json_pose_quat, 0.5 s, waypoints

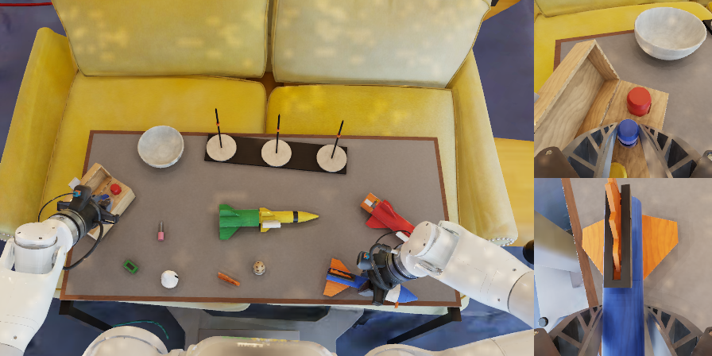R 256 -241 243, -8 35 -93, 96 -22 -16, 30. L 429 415 287, 69 -14 -71, -20 -98 0, 17. Camera -14 3 1459, 41 0 -91, 5 -100 2
{"right": {"position": [0.256, -0.241, 0.243], "rotation": [0.166, -0.778, -0.601, -0.080], "gripper": 0.030}, "left": {"position": [0.429, 0.415, 0.287], "rotation": [0.040, 0.919, -0.093, 0.381], "gripper": 0.017}}

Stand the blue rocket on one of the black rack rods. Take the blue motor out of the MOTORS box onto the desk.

{"right": {"position": [0.257, -0.243, 0.310], "rotation": [0.167, -0.777, -0.602, -0.081], "gripper": 0.000}, "left": {"position": [0.429, 0.414, 0.344], "rotation": [0.040, 0.919, -0.095, 0.381], "gripper": 0.000}}
